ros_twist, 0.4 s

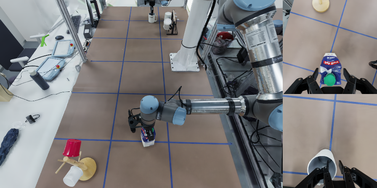R 302 -818 75, 0 -1 -100, 8 -100 1, 38. L 362 788 182, 0 0 -100, 27 -96 0, 87. Camera 382 1106 1008, 2 -58 -82, -100 -2 -1

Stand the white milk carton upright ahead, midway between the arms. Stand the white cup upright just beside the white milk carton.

right_twist: {linear: {x: 0.000, y: 0.000, z: -0.001}, angular: {x: 0.00, y: 0.00, z: 0.00}}
right_gripper: {position: 0.000}
left_twist: {linear: {x: -0.001, y: 0.001, z: -0.001}, angular: {x: 0.00, y: 0.00, z: 0.01}}
left_gripper: {position: 0.064}
